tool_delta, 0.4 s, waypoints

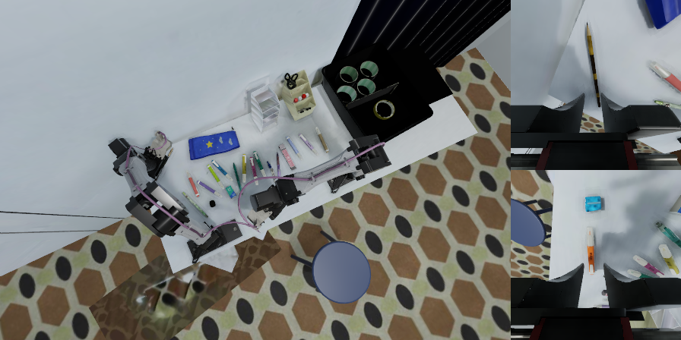R 80 982 99, -18 97 -17, -72 -2 69, 40. L -400 990 230, 10 94 32, 85 9 -52, 34. Camera 1023, 1 98 22, 100 -1 0

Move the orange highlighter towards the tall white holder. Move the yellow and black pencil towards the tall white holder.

R484494526502495502499 L500505521498501498500
